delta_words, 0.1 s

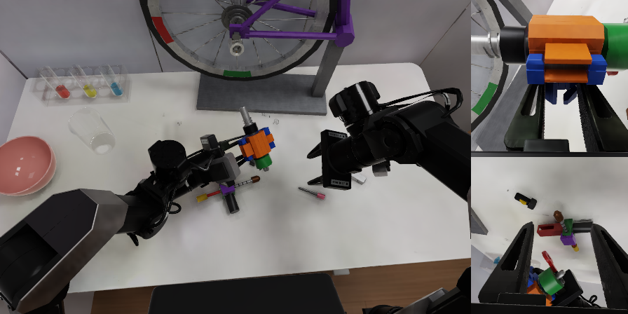R 159 558 231, -34 93 14, -5 13 -99, 49. L 24 545 278, 83 14 54, 37 57 -73, 30. Camera 696, 0 91 42, 100 0 0

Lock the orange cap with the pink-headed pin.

R right 28 down 51 near 13 tipnear 8 cw 12 tipright 13 close 3 L right 0 tipaway 0 close 30
